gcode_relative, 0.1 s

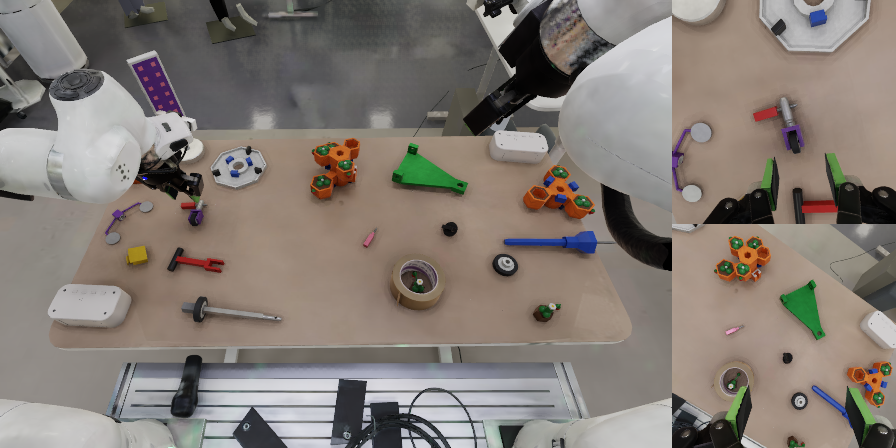R 399 -218 395, 48 6 -88, 53 -81 24, 86. L 485 349 111, 23 0 -97, -16 -99 -4, 47. Camera -10 -1 721, 56 2 -83, 0 -100 -2

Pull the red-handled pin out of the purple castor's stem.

T2 G91 G1 X-0.1 Y5.4 Z-9.2 A-0.6 B1.9 C2.4 S45.3
